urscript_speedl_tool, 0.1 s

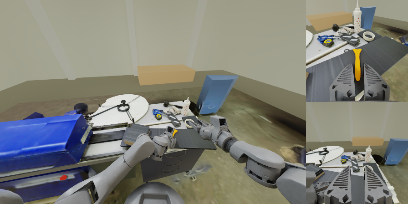R 282 439 410, -13 42 90, 99 0 14, 54. L 149 626 415, 37 71 61, 86 0 -52, 39. Base. Camera 682, 0 57 82, 100 -1 0

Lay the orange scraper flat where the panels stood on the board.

speedl(in_tool([0.000, 0.000, 0.000, 0.00, 0.00, 0.00]), a=5) # right
rq_move(138) # right
speedl(in_tool([0.054, -0.005, -0.069, 0.02, -0.01, -0.01]), a=5) # left
rq_move(170) # left
set_base([0.000, 0.000, 0.00])
